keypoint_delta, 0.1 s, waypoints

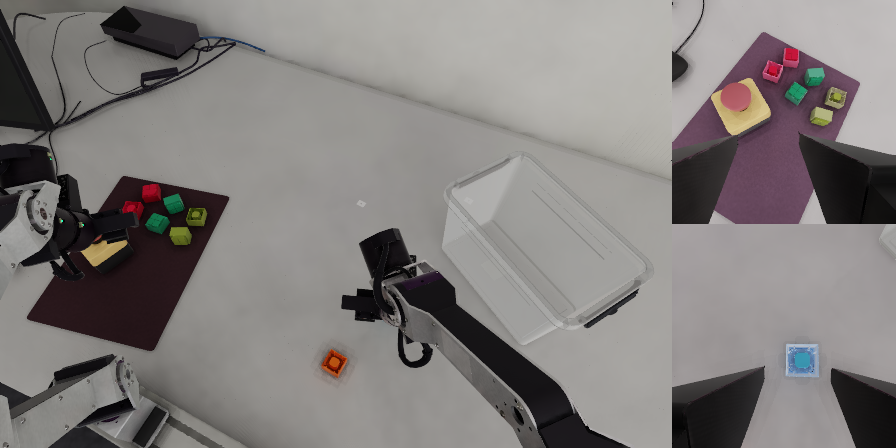R 94 668 273, 3 94 35, 100 0 -10, 54. L -385 576 362, -15 87 48, 96 1 29, 52. Camera 729, 0 83 56, 100 0 0

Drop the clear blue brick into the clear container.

R501530512507502496498500497 L499500499505500502496500500
